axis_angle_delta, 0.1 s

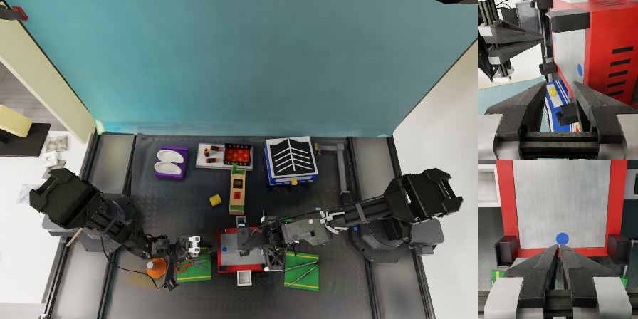R -76 -69 96, -2 25 -97, 100 8 0, 0. L -84 85 98, 8 -95 -30, 0 30 -95, 27. Camera -232 8 1034, 44 1 -90, 4 -100 1

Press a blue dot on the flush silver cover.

right position: 0.0 0.1 0.5; rotation: 0.94 0.02 0.33 0.8
left position: -0.1 0.0 0.4; rotation: -0.72 0.69 -0.04 0.8; gripper: 2.6
